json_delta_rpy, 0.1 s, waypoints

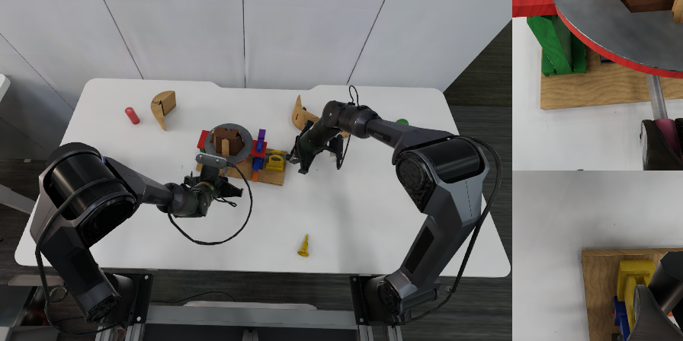R 367 -126 91, 5 32 -95, -98 19 1, 20. L 307 95 53, 62 -17 -77, -25 -97 2, 16. Camera -12 3 765, 44 -2 -90, 0 -100 2

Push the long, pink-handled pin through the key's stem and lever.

{"right": {"position": {"x": -0.4, "y": 0.0, "z": -0.4}, "rotation": {"roll": -0.1, "pitch": 0.0, "yaw": 0.2}, "grip": 0.00}, "left": {"position": {"x": -2.1, "y": 0.0, "z": -2.4}, "rotation": {"roll": 0.2, "pitch": 0.1, "yaw": -0.7}, "grip": 0.00}}
